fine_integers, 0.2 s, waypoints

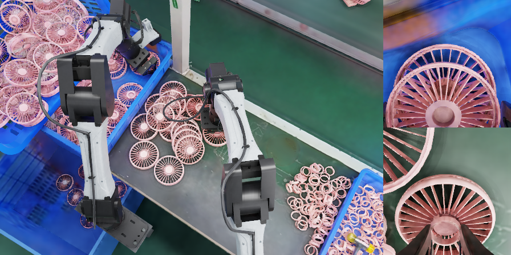R 376 98 29, -1 -2 -100, 57 -82 1, 25. L 452 431 36, 31 -9 -95, -24 -97 2, 96. Camera 49 -15 868, 32 20 -93, 53 -85 0
37618,9832,2904,29783,9338,-244,2512,45220,43136,3617,30230,-3656,5031,9562

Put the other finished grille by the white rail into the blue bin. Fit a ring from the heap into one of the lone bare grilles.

37627,9890,2403,29823,9358,-151,2036,44295,42842,7443,30211,-3645,4962,9490
